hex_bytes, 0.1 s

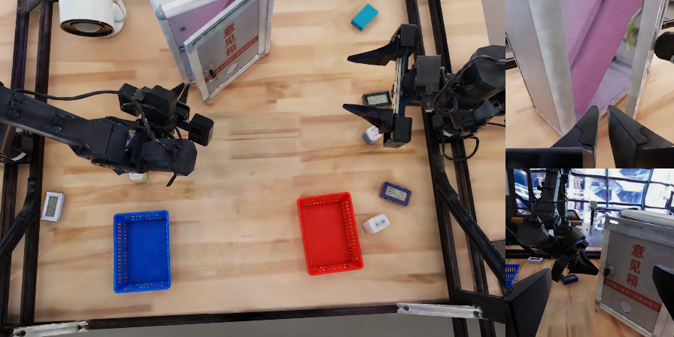R 160 591 265, -99 1 11, 10 -10 99, 73. L -137 740 317, 36 35 86, 92 3 -40, 7. Camera 848, 0 98 21, 100 0 0

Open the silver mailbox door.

8367BC7F182B7CD7E225F8358428A2777803835FFF
